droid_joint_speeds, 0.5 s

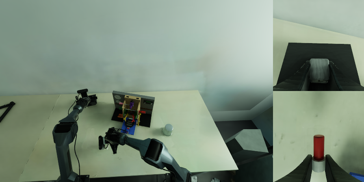R joints 63 126 -96 -8 59 -32, 239 94 61, 17 4 -98, 97 15 17, 19. L joints 2 131 -98 28 20 -37, 599 348 97, 69 19 -70, 26 -97 0, 26. Camera -54 -41 936, 66 -3 -75, -3 -100 1

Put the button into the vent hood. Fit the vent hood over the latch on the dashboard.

[-0.01, -0.67, 0.77, -0.11, -0.47, -0.03, 1.00, 0.01, -0.49, 0.46, -1.14, -0.05, 1.01, 1.00]
